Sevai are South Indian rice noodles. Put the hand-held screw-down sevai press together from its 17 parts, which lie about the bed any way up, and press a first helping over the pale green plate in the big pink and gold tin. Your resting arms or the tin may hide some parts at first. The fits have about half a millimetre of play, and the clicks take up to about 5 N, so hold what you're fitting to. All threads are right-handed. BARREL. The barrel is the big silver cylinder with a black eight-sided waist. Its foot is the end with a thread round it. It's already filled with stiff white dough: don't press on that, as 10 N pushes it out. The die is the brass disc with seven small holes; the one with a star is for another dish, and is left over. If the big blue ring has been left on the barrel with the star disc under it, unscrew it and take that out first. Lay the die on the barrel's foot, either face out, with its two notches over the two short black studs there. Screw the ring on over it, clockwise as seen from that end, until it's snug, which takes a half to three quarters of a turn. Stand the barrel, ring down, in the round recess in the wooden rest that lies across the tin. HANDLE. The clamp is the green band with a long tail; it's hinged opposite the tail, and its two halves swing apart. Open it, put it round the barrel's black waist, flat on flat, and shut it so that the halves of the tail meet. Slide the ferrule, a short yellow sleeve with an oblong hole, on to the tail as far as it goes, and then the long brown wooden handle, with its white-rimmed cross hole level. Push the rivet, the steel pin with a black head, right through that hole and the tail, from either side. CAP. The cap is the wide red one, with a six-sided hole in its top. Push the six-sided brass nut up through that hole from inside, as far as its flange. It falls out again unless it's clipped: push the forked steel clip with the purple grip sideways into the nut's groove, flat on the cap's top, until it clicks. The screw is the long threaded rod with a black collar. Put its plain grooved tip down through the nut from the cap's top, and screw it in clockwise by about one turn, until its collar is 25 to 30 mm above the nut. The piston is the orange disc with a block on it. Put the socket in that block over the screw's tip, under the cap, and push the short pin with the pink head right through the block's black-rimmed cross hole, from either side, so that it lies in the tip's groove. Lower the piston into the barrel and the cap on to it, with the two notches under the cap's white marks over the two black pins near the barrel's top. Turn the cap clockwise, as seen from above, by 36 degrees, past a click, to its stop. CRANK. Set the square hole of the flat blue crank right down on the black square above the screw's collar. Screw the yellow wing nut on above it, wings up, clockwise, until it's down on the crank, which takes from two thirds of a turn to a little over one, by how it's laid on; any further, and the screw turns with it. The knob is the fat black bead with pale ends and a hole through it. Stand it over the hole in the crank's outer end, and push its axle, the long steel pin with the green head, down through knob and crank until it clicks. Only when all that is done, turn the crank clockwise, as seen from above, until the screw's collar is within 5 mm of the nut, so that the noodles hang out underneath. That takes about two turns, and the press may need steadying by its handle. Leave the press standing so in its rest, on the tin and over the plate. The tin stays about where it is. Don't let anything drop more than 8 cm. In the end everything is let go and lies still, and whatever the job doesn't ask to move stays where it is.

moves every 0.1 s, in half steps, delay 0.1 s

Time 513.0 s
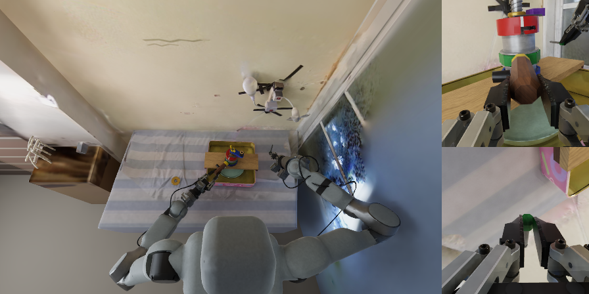C564 R568789378479574564420449533014e640704266 L491788349570499571571501430026e396758221

R450384473488544537490
R450380475479536539490
R454384473471532540490
R455378485471528540490
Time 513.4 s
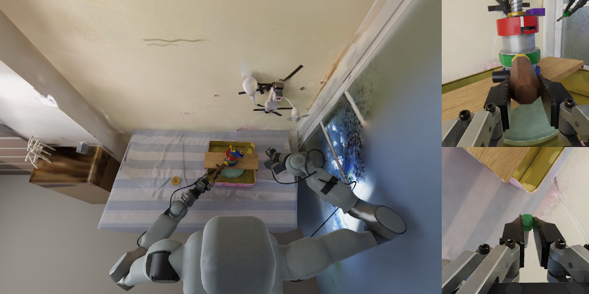C564 R557766369476580555456440567014e640701266 L491788349570499571571501430026e396758221

R455384483469524542490
R461386485467526542490
R465388486465526542490
R469402488465520544490
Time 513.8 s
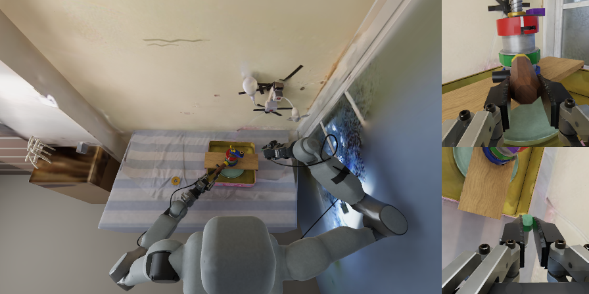C564 R547745363458583538487453588014e639699269 L491788349570499571571501430026e396758221

R476418492465516544490
R486446497463508546490
R492466501463502548490
R504486506459500547490
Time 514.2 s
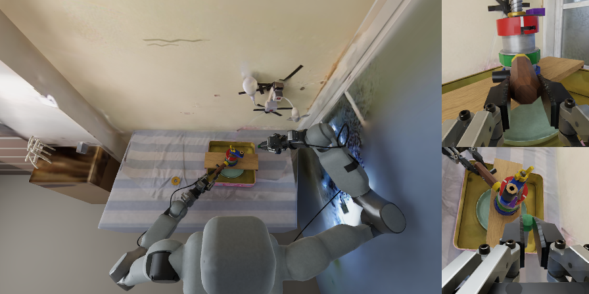C564 R541732360433572518504479598013e638700272 L491788349570499571571501430026e396758221

R505492508461496548490
R507512510472498536490
R507532510480500523490
R502522502489500511490
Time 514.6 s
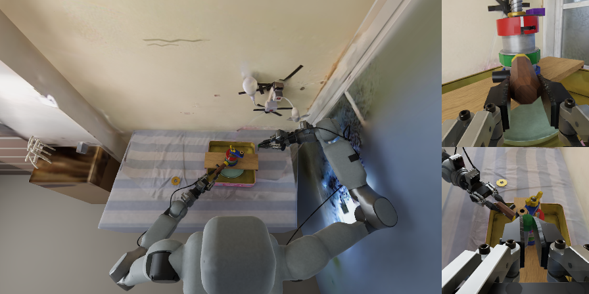C564 R541733360416554502504501600013e636704275 L491788349570499571571501430026e396758221

R502510502
hold
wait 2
R486498501
R470498502502500500490
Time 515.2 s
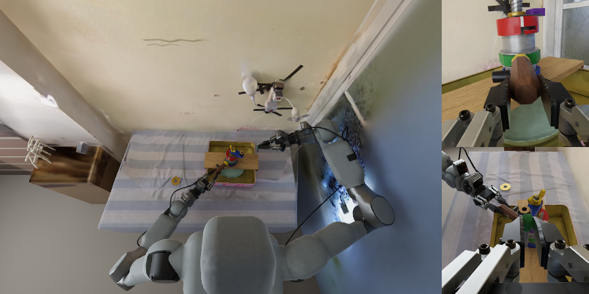C564 R541734361415553502504503600013e635705276 L491788349570499571571501430026e396758221

R450500499504498502490
R446500498
R464502496
R468500498502500502490
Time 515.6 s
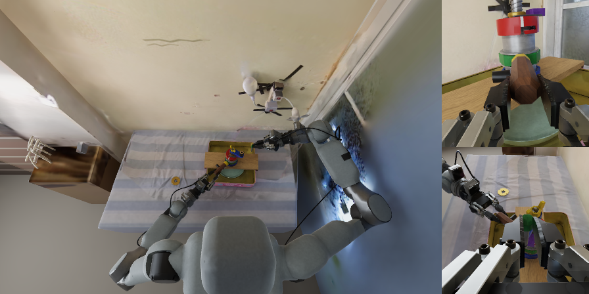C564 R532734361414552502503502600013e634706278 L491788349570499571571501430026e396758221

R468500500
R468502496
R474500496502498500490
R482500499e500492504
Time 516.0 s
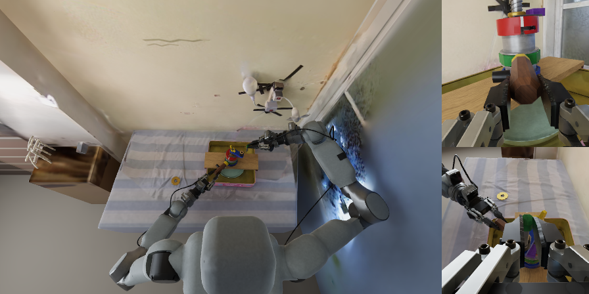C564 R527734361414551503504501600013e633707280 L491788349570499571571501430026e396758221

R484502499e500492504
R486504499
R482504497502500502490
R482504499
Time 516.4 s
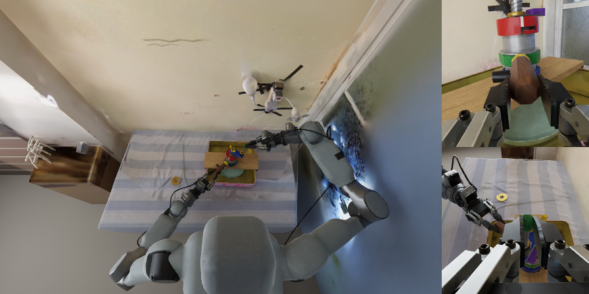C564 R525735361414550503504500600013e633706280 L491788349570499571571501430026e396758221

R486506497
R490502497
R496502498
hold
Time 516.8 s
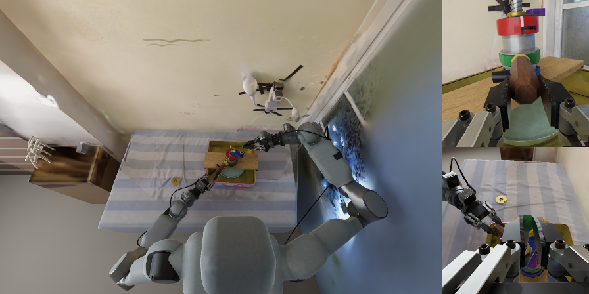C564 R523735361413550504504500600013e632707281 L491788349570499571571501430026e396758221

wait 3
R496502498
R496504498
R498506498
R500506500
hold
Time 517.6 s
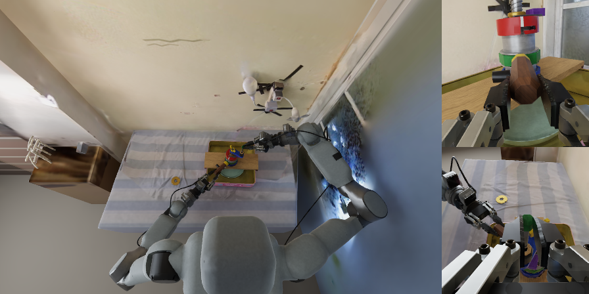C564 R522736361413550503504500600013e632707281 L491788349570499571571501430026e396758221

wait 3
R500504500
R500506500
R500506500
R500504500498500500490
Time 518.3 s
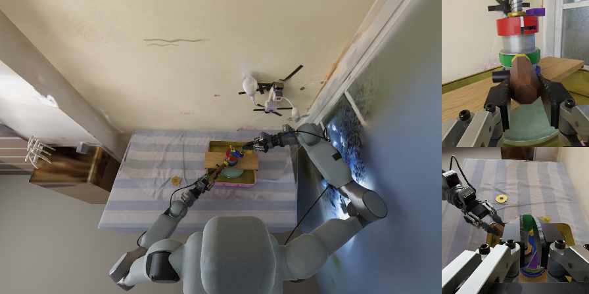C564 R522737361413550503504500600013e632707281 L491788349570499571571501430026e396758221

R500504500
R502506500
R502508500
R502510502
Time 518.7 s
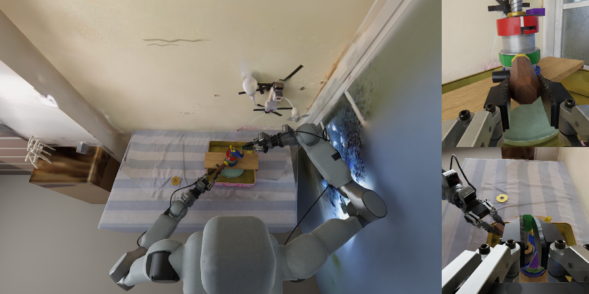C564 R522738361413550503504501600013e632708281 L491788349570499571571501430026e396758221

R502512502
R502514502
R502516502
R502516502
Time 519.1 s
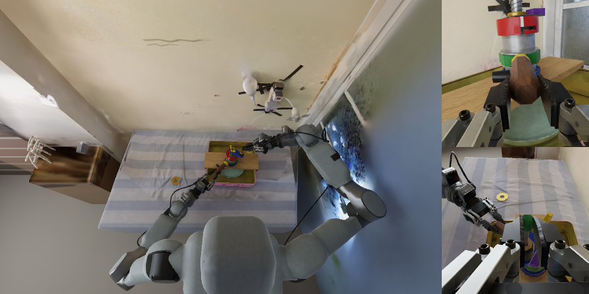C564 R522740361413550503504501600013e632708281 L491788349570499571571501430026e396758221

R502516502
R502514502
R502514502
R502514502
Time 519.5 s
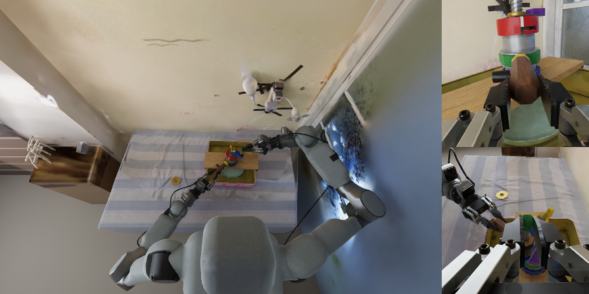C564 R522743361413550503504501600013e632709281 L491788349570499571571501430026e396758221

R500512500
R500508500
R500506500
R500506502
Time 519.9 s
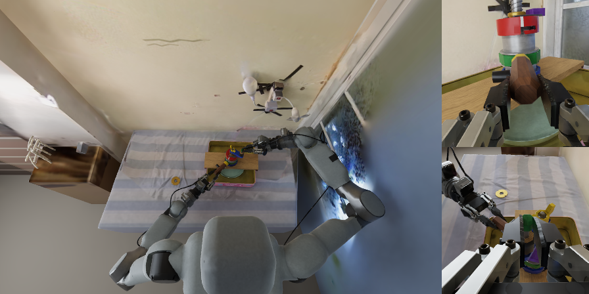C564 R522745361413550503504501600013e632710281 L491788349570499571571501430026e396758221

R500506502
R502506502
R502506502
R502506502
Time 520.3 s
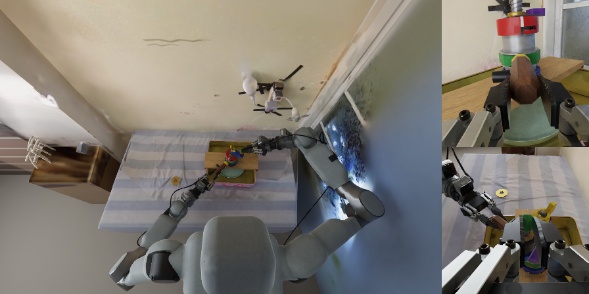C564 R522746361413550503504501600013e632710281 L491788349570499571571501430026e396758221

R502506500
R502506502
R502508502
R502508502
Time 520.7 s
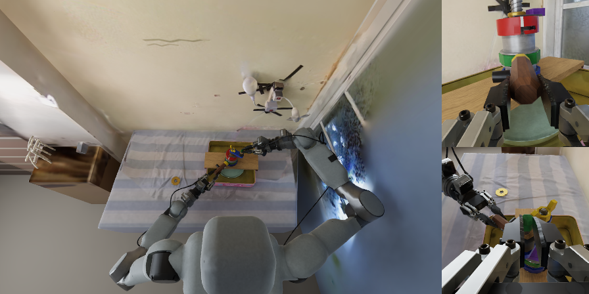C564 R522747361413550503504501600013e632710281 L491788349570499571571501430026e396758221

R502508500
R502508502
R500500500
hold
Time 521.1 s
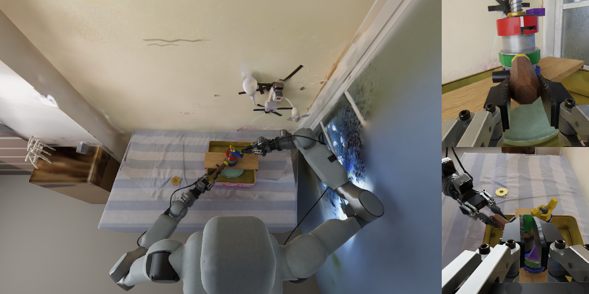C564 R522748361413550503504501600013e632710281 L491788349570499571571501430026e396758221

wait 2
R500502500
R502504500
R502506500
R502508500
R502510500
R502508500
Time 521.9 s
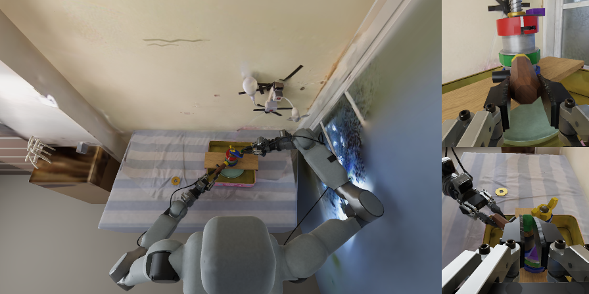C564 R522749361413550503504501600013e632711281 L491788349570499571571501430026e396758221

R502508500
R502510502
R502512502
R502512500
